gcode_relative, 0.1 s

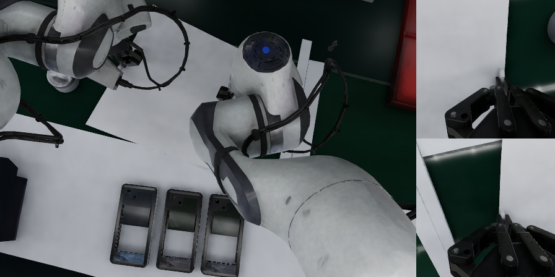R 601 -33 20, 0 0 -100, 18 98 0, 9. L 655 266 24, 0 0 -100, 23 97 1, 8. Camera 346 -15 898, 20 5 -98, 24 -97 0

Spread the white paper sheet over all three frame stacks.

T1 G91 G1 X0.4 Y0.3 Z22.8 A0.0 B0.0 C0.0 S0.0
T2 G91 G1 X-0.2 Y-0.3 Z22.2 A0.0 B0.0 C0.0 S0.4
